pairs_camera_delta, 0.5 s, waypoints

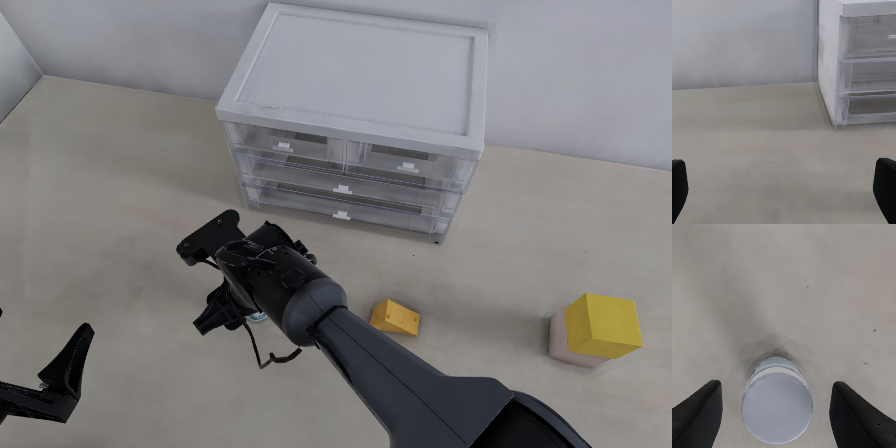R -120 97 604, -23 27 93, 74 -58 35, 58. L -318 109 453, 18 -70 69, 98 21 -5, 98. Camera 634, 0 -53 -85

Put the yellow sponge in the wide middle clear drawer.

R: position x=+25 y=-20 z=-56 rotation rx=-1.0 ry=-0.8 rz=-3.6 grip=+12
